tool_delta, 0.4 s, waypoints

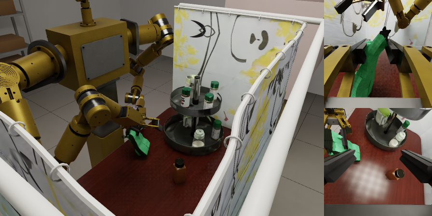R -47 591 813, 43 71 55, 90 -28 -34, 90. L -133 668 899, -3 -11 -99, -100 0 3, 32. Camera 803, 0 52 86, 100 0 0

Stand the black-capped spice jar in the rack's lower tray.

R507523524489522520501 L500500500500500500468
